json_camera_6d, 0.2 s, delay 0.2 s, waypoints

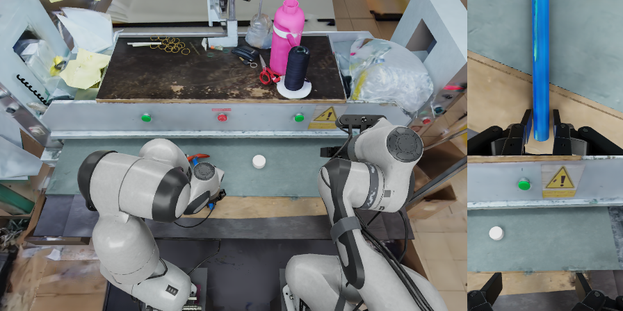R 331 -4 880, 3 5 100, 100 2 -3, 88. L -98 206 1214, -1 45 90, 93 -32 17, 29. Camera 1203, -2 -51 -86
{"right": {"position": [0.331, -0.004, 0.880], "rotation": [0.025, -0.999, 0.045, 0.999, 0.023, -0.030], "gripper": 0.088}, "left": {"position": [-0.098, 0.206, 1.214], "rotation": [-0.358, -0.837, 0.413, 0.934, -0.317, 0.166], "gripper": 0.029}}

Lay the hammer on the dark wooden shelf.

{"right": {"position": [0.331, -0.004, 0.880], "rotation": [0.025, -0.999, 0.046, 0.999, 0.024, -0.030], "gripper": 0.088}, "left": {"position": [-0.128, 0.150, 1.237], "rotation": [-0.359, -0.835, 0.418, 0.933, -0.316, 0.170], "gripper": 0.048}}
